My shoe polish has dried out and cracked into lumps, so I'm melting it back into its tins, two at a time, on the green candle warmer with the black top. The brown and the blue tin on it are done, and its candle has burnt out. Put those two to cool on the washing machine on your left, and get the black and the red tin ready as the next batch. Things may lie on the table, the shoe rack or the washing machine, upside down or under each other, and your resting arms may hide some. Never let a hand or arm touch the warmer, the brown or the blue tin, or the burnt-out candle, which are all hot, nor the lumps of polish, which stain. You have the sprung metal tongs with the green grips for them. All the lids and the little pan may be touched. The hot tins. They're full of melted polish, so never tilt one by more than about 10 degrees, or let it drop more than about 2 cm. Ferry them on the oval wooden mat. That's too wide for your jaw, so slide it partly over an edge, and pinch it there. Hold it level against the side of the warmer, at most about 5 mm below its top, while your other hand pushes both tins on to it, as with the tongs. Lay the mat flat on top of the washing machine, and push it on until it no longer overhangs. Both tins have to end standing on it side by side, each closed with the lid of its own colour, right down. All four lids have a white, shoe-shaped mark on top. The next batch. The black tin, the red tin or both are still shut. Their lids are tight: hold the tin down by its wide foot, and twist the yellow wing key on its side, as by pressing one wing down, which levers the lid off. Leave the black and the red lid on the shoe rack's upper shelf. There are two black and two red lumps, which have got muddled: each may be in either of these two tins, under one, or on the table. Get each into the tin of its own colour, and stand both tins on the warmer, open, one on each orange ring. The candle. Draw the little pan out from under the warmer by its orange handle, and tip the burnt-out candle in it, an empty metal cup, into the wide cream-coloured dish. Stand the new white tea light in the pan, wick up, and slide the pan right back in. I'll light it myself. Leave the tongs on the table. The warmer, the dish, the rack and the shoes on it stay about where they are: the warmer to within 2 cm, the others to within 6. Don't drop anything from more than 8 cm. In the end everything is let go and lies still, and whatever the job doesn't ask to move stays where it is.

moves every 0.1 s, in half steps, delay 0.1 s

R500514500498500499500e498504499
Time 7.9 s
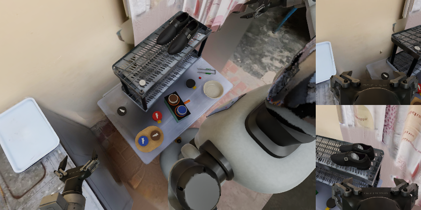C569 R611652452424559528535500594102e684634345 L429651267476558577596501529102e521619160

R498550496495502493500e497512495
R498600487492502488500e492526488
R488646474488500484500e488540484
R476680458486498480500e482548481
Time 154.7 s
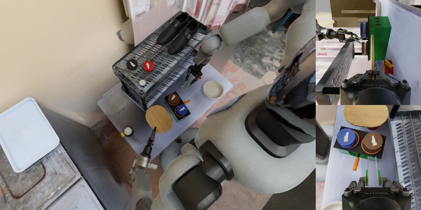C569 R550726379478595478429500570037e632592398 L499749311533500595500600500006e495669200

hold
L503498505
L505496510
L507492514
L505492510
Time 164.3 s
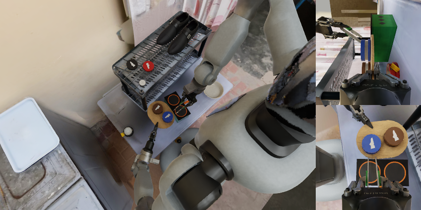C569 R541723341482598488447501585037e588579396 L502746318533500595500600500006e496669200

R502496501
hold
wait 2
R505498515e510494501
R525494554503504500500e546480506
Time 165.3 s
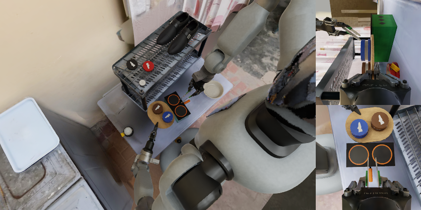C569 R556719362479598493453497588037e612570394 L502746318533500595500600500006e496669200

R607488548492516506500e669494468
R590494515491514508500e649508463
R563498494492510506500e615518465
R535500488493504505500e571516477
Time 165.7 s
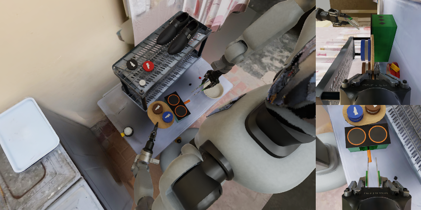C569 R575718368475596489460500592037e639569390 L502746318533500595500600500006e496669200

R512500495e528508490
hold
hold
hold
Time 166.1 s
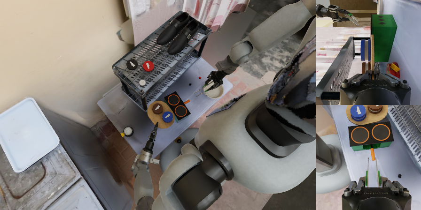C569 R576718367473596488460501592037e646571388 L502746318533500595500600500006e496669199

hold
L495498493
L493496486
L487494478
L481494473497496500495
L474494472
L479496476
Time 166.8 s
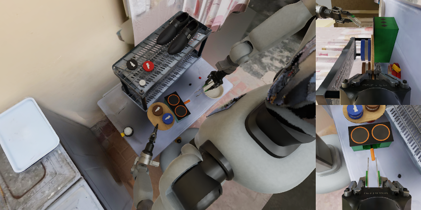C569 R576718367473596488460501592037e646571388 L502744313533500595501600500006e496666196

L476492479500494503495
L474488478500490503495
L476488473499488502495
L477488475499488502495
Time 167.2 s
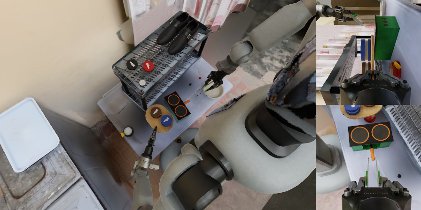C569 R576718367473596488460501592037e646571388 L500741309528499596501600500006e496663192

L476488476499490502495
L477488480499492502495
L476488479497490503495
L477488477497490503495
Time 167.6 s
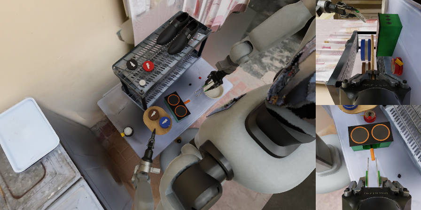C569 R576718367473596488460501592037e646571388 L498738305522499598501600500006e498660187

L479488476499490502495
L476488476500488503495
L477486475499488502495
L477486475499490502495
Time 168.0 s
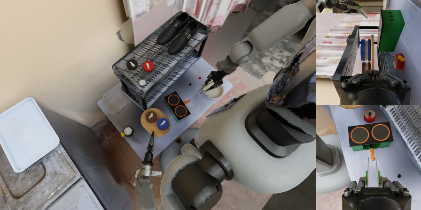C569 R576718367473596488460501592037e646571388 L496735301515499599501600500006e499656183

L479490479499492502495
L479490479499490502495
L477488477499488502495
L477488475497488503495
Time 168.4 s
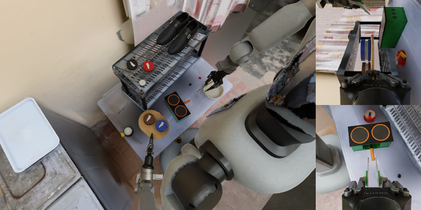C569 R576718367473596488460501592037e646571388 L494732297509499600502600500006e501652179

L477488475497488503495
L477488475499488502495
L477488475499488502495
L480492483500492503495
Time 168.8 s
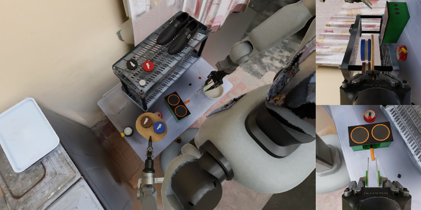C569 R576718367473596488460501592037e646571388 L491729292501500600501600500006e503648176

L483492483500492503495
L477490477497488503495
L478490473497486500495
L480488474499488502495
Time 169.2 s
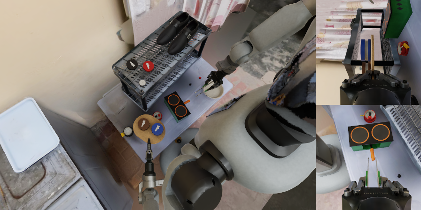C569 R576718367473596488460501592037e646571388 L490727289496500600501600500006e505646173

L479488476500488503495
L480490477499488502495
L480490477499488502495
L480488474499488502495
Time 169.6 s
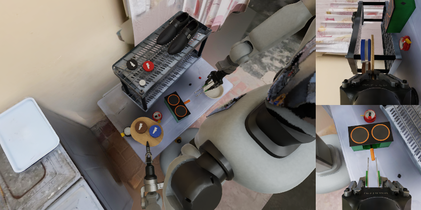C569 R576718367473596488460501592037e646571388 L487724284487500599501600501006e508642170

L478488473499486502495
L478488473499486502495
L480488474499486502495
L482492481499490502495
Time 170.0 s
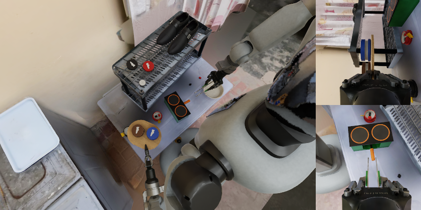C569 R576718367473596488460501592037e646571388 L485722280479500598501600501006e511639168

L483492480499490502495
L479488476497488503495
L480488472497486503495
L478488473499486502495
